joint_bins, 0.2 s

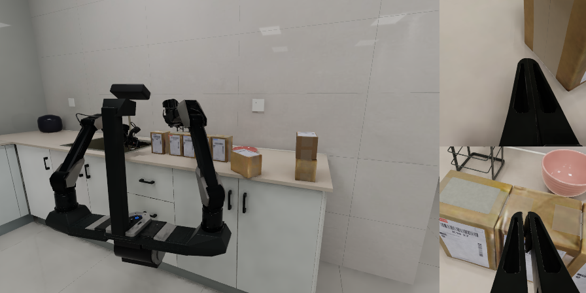R joints 45 120 -100 -3 -41 7, 466 -43 218, 97 6 -22, 7 -100 6, 0. L joints 4 130 -80 -32 -39 19, 571 261 58, 76 -59 -28, -63 -77 -9, 0. Camera -737 -523 371, 95 20 -22, 21 -98 0

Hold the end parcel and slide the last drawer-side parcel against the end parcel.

128 142 111 128 127 128 0 127 133 116 139 125 127 0
